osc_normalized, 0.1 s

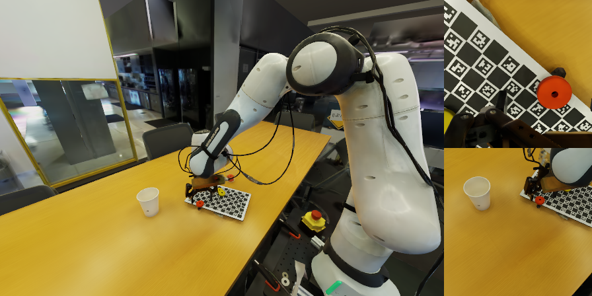R 540 94 40, -2 6 -100, 47 88 4, 88. Camera 101 452 591, 60 -68 -43, -74 -68 3

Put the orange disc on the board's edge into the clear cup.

[-0.001, -0.003, 0.002, -0.002, 0.002, 0.006, -0.99]
